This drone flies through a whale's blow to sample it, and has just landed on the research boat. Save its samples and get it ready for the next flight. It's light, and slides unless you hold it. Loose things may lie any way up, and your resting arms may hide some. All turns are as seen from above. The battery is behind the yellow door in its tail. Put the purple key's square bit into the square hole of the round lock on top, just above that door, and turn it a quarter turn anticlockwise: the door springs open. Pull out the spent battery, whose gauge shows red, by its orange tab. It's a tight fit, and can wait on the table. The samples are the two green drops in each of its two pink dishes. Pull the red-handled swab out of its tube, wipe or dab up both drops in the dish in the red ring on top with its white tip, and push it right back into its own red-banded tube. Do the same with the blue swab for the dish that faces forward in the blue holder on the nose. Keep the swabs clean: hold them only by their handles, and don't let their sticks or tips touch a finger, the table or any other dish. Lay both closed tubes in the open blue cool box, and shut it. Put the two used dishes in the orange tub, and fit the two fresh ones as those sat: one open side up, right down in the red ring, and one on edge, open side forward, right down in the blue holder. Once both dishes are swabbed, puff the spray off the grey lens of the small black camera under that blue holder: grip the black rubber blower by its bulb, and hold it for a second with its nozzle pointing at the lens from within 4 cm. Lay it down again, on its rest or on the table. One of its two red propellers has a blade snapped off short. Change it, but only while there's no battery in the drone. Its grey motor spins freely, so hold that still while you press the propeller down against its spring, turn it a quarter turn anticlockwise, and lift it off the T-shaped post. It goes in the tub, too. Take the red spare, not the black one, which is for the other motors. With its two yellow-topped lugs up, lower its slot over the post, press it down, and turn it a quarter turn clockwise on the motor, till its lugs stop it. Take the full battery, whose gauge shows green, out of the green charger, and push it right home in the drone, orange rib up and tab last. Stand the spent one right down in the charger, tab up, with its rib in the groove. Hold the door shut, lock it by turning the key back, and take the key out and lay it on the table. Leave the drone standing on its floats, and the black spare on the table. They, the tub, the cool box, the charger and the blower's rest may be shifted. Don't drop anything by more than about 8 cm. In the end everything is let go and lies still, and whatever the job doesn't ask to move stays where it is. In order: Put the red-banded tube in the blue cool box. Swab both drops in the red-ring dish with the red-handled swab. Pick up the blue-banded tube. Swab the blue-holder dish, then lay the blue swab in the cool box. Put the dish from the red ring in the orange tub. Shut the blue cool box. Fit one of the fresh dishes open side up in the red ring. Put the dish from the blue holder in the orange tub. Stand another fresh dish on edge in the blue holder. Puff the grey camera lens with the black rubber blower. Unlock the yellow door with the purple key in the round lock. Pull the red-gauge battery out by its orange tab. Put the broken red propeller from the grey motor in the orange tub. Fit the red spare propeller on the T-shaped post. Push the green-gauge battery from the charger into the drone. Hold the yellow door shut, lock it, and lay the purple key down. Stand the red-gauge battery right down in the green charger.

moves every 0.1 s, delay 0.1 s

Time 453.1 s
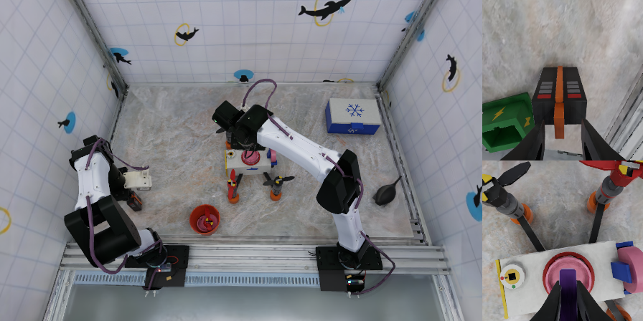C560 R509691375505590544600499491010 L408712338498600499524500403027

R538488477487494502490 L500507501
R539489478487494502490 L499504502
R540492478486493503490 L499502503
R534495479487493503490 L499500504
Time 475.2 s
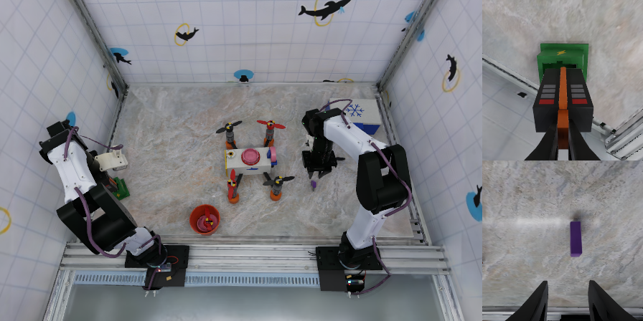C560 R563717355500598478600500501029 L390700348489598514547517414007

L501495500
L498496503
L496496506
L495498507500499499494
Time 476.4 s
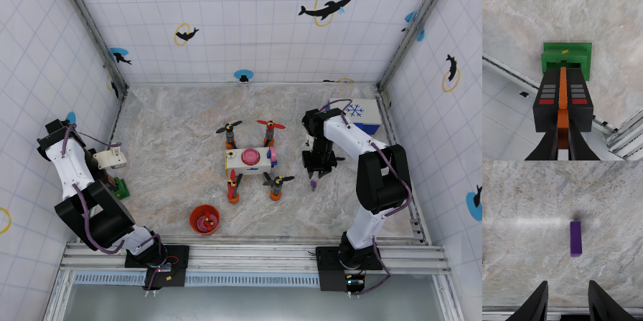C560 R563717355500598478600500501029 L389700350489599513547517414007

L498503503
L498503503
L498503503
L498503503
L499501502
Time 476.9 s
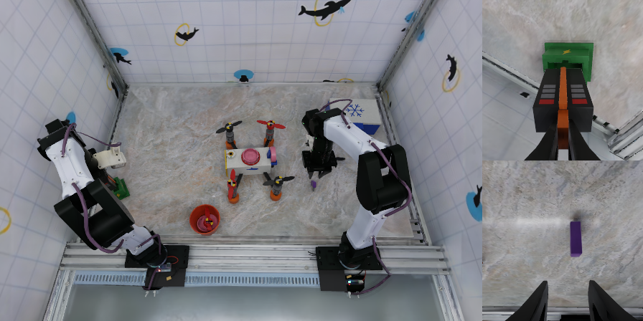C560 R563717355500598478600500501029 L388700350489599513547516413007

hold
hold
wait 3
L499501503502499500494
L498504504503498500494
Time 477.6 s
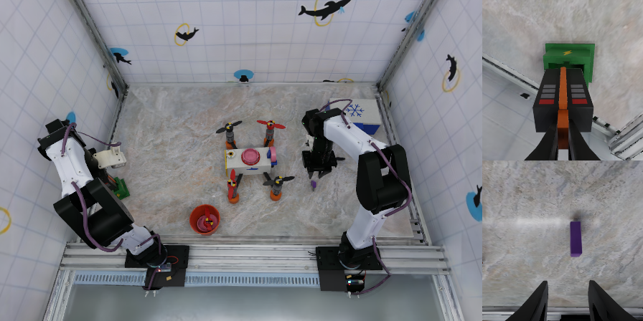C560 R563717355500598478600500501029 L388701350490599513548516414007

L498506503
L499509500
L501510495
L503509492
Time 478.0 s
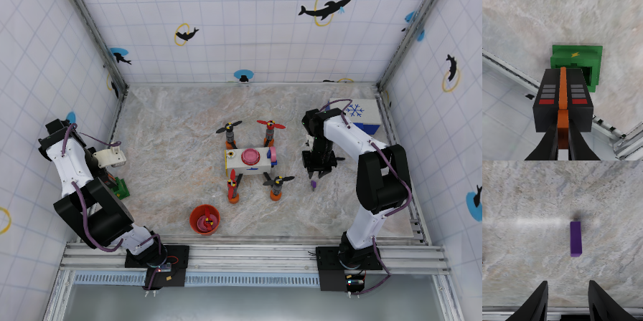C560 R563717355500598478600500501029 L388702352489598515548519414007

L504507490499499499494
L505504489
L506501489
L505501490
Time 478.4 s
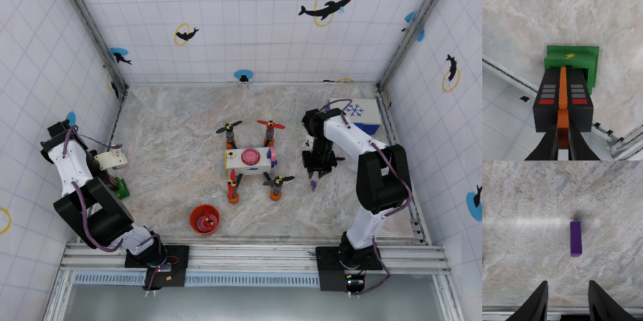C560 R563717355500598478600500501029 L388704351490598514549518414007

L504502491500500500494
L504504492499500500494
L504505494498500499494
L503503494
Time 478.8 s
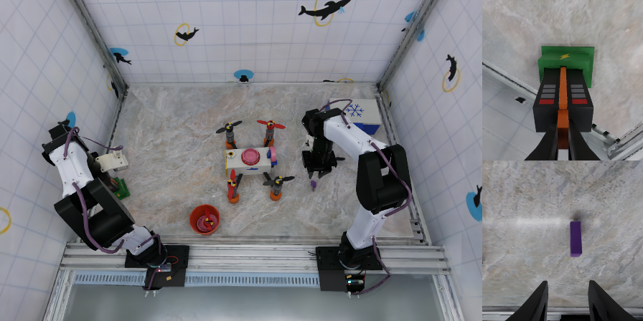C560 R563717355500598478600500501029 L388705350490599514549517414007

L503503494
L503503494
L503503494
L503503494
L503503494
L503503494
L503502494
L503500495
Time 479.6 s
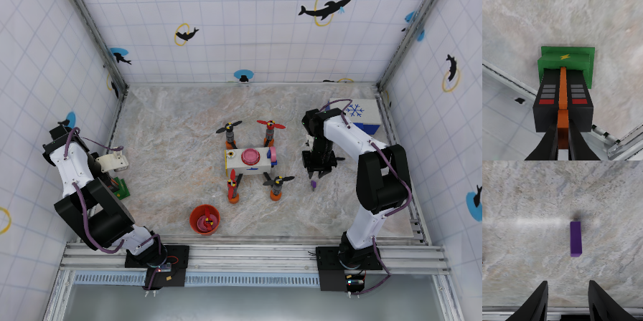C560 R563717355500598478600500501029 L388706350490599514549517414007

L503500495
L503499495
L503499495
L502499496
L502499496
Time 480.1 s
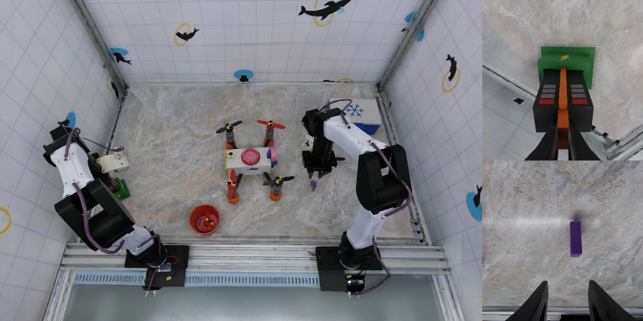C560 R563717355500598478600500501029 L389706349490599514549517414007

L501499497
L501500497
hold
hold
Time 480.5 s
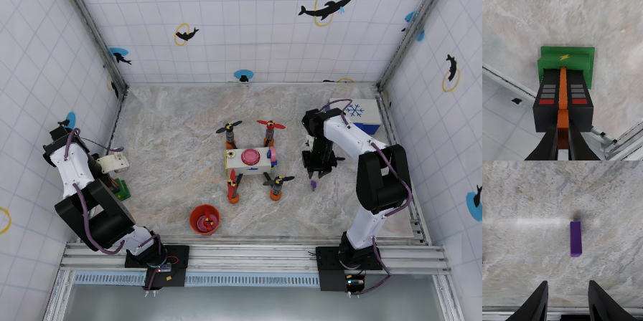C560 R563717355500598478600500501029 L389706349491599513549516414007

hold
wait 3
L499504502498500499494
L498509503495500498494
L498509503495500498494
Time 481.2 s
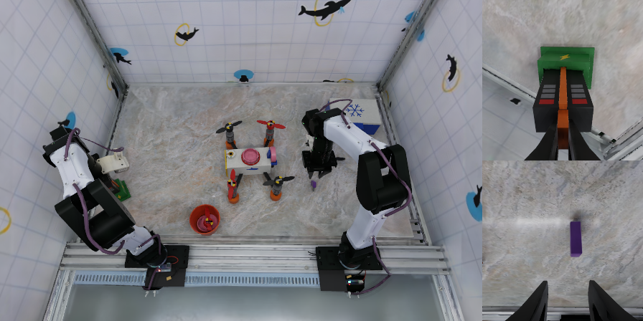C560 R563717355500598478600500501029 L389706348491599512549515414007

L498512505494500497494
L497510506494500497494
L496511507494500497494
L496512508493500497494
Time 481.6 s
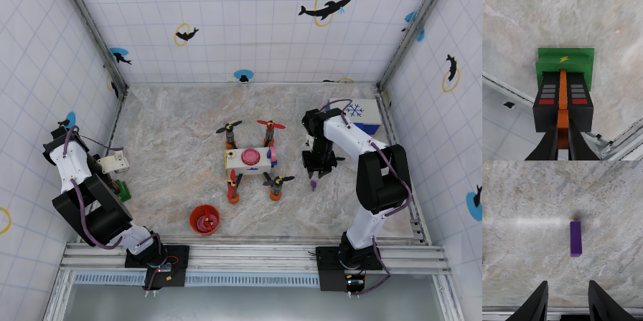C560 R563717355500598478600500501029 L389708349495600508550509414007

L496513508494500498494
L497512508494500498494
L498508508495500499494
L497505508497499500494
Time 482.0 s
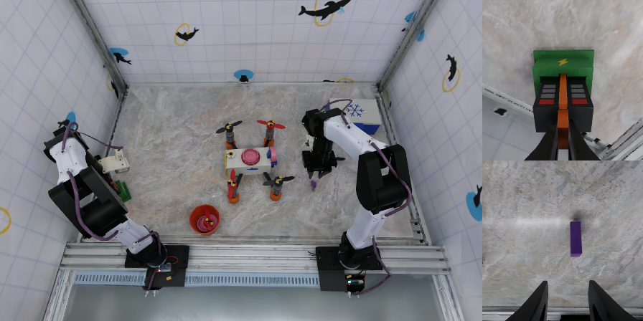C560 R563717355500598478600500501029 L389711349498600502550503413007

L498503508
L498503508
L498503507
L498503507
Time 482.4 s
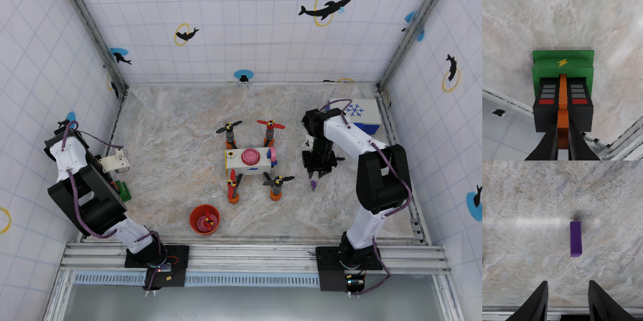C560 R563717355500598478600500501029 L389712349498600501550502414007

L497503507
L497503506
L497503505
L497503505
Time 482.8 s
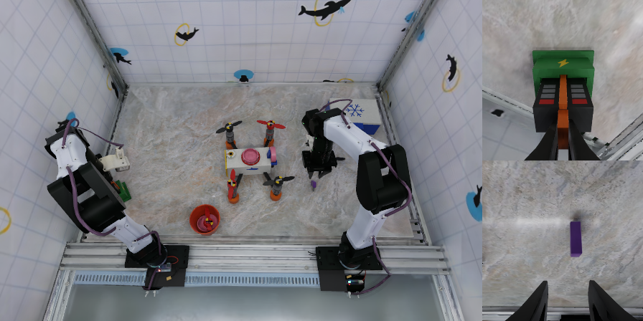C560 R563717355500598478600500501029 L389712350498600499551500414007

L497503504
L497503504
L497503504
L497503504
L498503503
L498503503
L498503503
L498503503
L498503503
L498503503
L498503503
L498503503
L498503503
L498503503
L499502502500500500520
L500500501500500500520
L500500501500500500515
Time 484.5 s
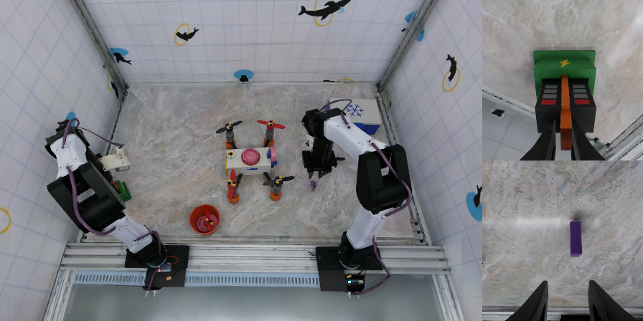C560 R563717355500598478600500501029 L388712350498600499551500414018

L502497498
L502486498
L502475498
L503465498
